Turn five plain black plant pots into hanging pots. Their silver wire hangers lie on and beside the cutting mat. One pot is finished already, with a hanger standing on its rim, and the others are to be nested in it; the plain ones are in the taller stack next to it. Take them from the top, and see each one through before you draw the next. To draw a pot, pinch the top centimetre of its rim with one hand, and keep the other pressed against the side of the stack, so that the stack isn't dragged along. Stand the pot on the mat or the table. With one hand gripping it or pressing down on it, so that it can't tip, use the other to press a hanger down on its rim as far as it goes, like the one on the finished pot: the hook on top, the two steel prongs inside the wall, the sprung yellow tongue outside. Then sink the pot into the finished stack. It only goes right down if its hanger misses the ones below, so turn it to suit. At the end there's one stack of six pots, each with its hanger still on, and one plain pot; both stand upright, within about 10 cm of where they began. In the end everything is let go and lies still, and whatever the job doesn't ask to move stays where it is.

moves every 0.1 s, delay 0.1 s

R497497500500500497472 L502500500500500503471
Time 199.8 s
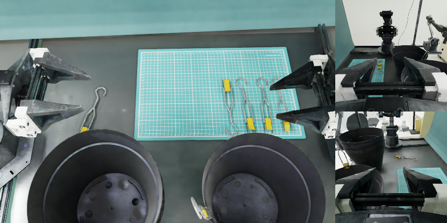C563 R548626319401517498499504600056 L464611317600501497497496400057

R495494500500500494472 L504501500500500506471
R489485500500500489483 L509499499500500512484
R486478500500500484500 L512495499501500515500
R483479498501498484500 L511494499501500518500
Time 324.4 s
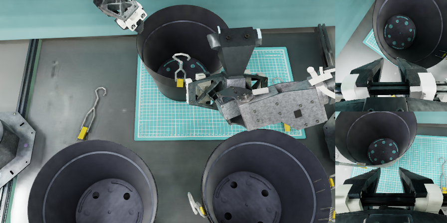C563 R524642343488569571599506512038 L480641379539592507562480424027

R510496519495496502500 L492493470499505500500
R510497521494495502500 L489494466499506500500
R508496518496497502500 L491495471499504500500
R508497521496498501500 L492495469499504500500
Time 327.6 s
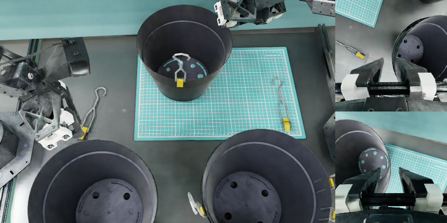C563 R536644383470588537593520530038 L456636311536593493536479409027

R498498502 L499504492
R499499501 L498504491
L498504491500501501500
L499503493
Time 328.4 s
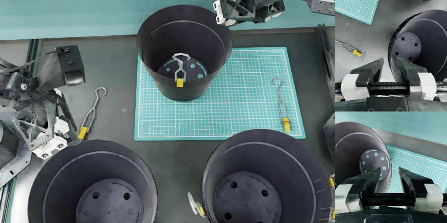C563 R536644384469587537593520530038 L455636307536593492536479409027

L502503498
L502503498
L502503498
L502503499
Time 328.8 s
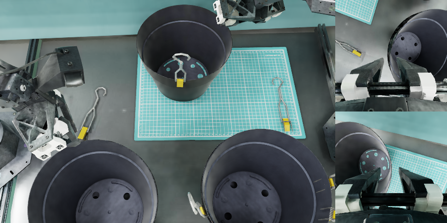C563 R536643384469587537593520530038 L454636307536593492536479409027

L502503499
L501501500
hold
hold
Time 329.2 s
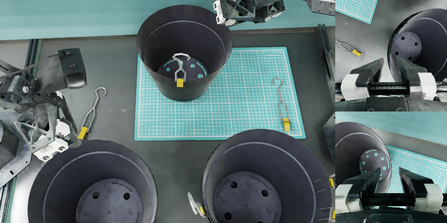C563 R536643384469587537593520530038 L455637307535593493536479409027

hold
R499504500
R498509500499499500500
R497514501
R498520500
R499518499
R500513499
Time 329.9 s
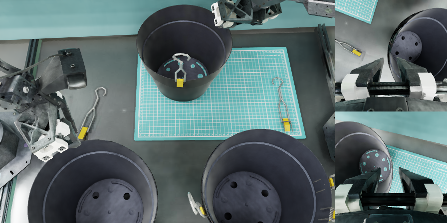C563 R535646385468587537593521531038 L455637307535593493536479409027

R501509499
R501507499
R502507499
R502507499
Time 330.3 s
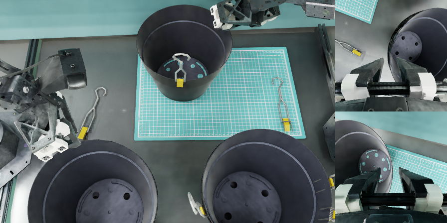C563 R534647385467587537593521531038 L455637307535593493536479409027

R502506499
R501505499
R501503499
hold
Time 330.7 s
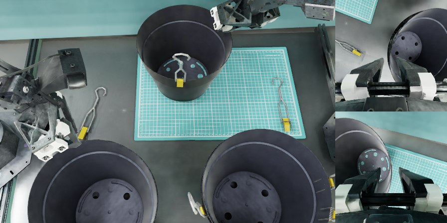C563 R535649384468588537593521531038 L455637307535593493536479409027

R500501499500500500462
R500501499500500500462
R500500500500500500476
hold
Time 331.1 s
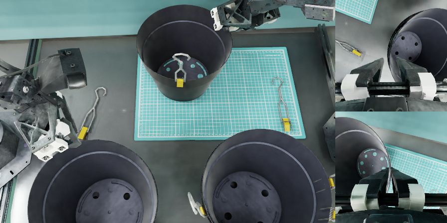C563 R535649384469588536593521531003 L455637307535593493536479409027

hold
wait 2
R499495500
R499490500
R500476497
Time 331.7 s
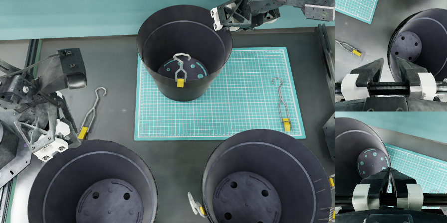C563 R535649384469588536593520531001 L455637307535593493536479409027

R499464495
R501453485
R502448475502498503500
R504445465502498503500
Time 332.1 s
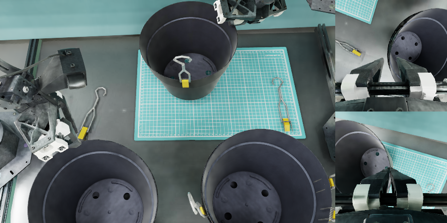C563 R537641382471589535594519530001 L455637307535593493536479409027

R505445461502498503500
R508443458501497503500
R509441457501496503500
R509441458501494503500
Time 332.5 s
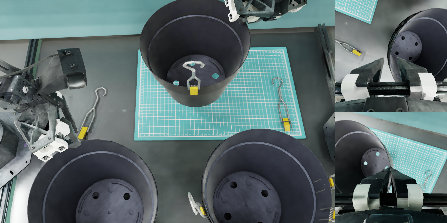C563 R539625368470589535593519532001 L455637307535593493536479409027

R508442460501493502500
R508446463501491502500
R509449464501490502500
R507461472501491502500
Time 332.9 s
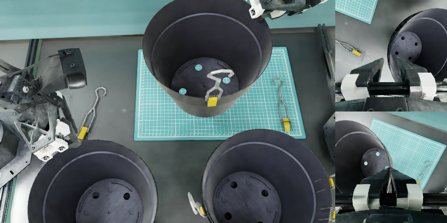C563 R542607354466589532589520540001 L455637307535593493536479409027

R506470479501492502500
R503482490501496502500
R501489495
R500493498
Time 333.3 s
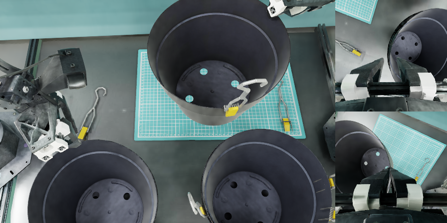C563 R544600348464588530586520546001 L455637307535593493536479409027

R500493498
R500493498
R500493498
R500494499
R500497500
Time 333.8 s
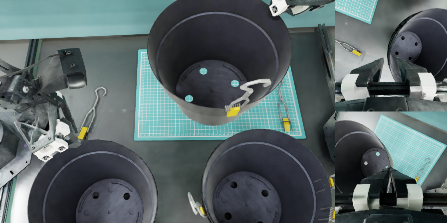C563 R544599348463588530586521547001 L455637307535593493536479409027

hold
hold
hold
R501494495500499500500
R502488490499498500500
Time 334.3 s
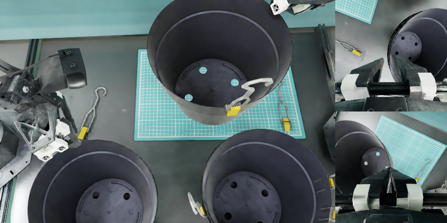C563 R544598347462587530586521547001 L455637307535593493536479409027

R505484478498496500500
R508482470497494500500
R506488477497495500500
R508493475497494500500
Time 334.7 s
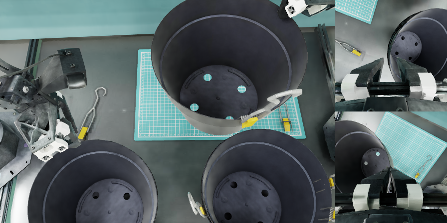C563 R545592340460588526582522552001 L455637307535593493536479409027

R509496470498493500500
R511499462497490500500
R511503460498488499500
R512509463498487499500
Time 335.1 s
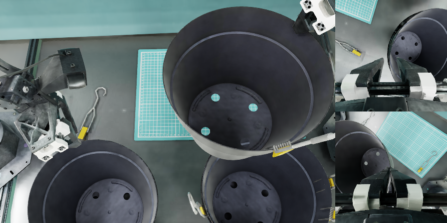C563 R548590331457588521577524559001 L455637307535593493536479409027

R511513464498486498500
R510515465498486498500
R509517465498485498500
R507522470498486498500
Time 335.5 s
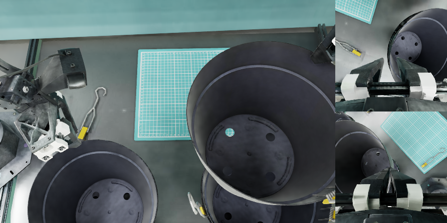C563 R553591316453588510564526572001 L455637307535593493536479409027

R506526474499487497500
R503532483500491497500
R501537490501495497500
R500541496501498497500
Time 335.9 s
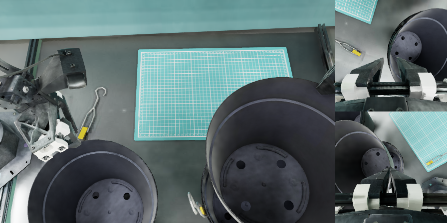C563 R555598308452588502554527580001 L455637307535593493536479409027

R500543498502499497500
R499544500502500497500
R499544500501500497500
R499543500
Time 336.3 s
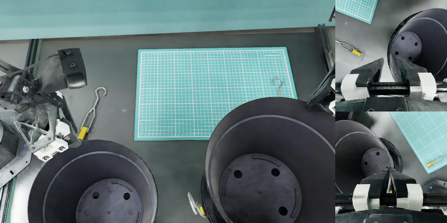C563 R555611308453588502552526582001 L455637307535593493536479409027

R500543500501501498500
R500540501501502498500
R501537501501501498500
R501533500
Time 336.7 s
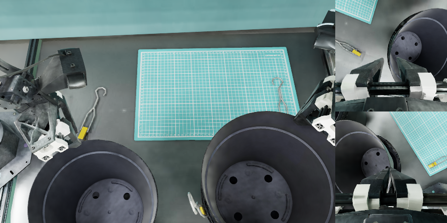C563 R554621308453588503552525581001 L455637307535593493536479409027

R501532500
R501529500
R501526501
R502519501
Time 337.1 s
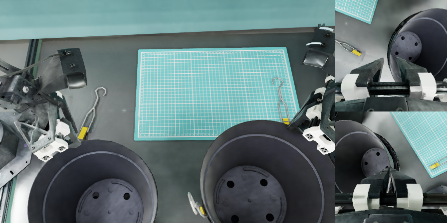C563 R554631307453588503552525582001 L455637307535593493536479409027

R501517501
R502517501
R502517501501501497500
R502516501501501497500
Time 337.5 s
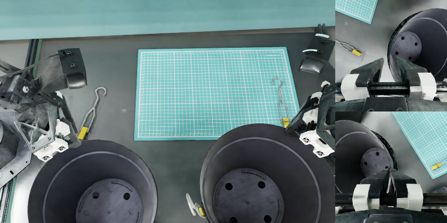C563 R554634307453588503552525582001 L455637307535593493536479409027

R502517501
R502518501
R501516501
R502516501500501497500
